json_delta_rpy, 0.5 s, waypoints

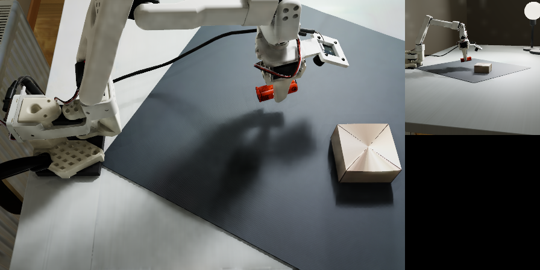R 247 47 43, 11 4 -99, -20 98 2, 18. Camera 151 -281 476, 0 52 -85, 100 -1 0

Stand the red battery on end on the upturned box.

{"arm": {"position": {"x": 35.5, "y": -23.6, "z": 27.1}, "rotation": {"roll": 6.4, "pitch": -27.8, "yaw": -6.2}, "grip": 0.00}}
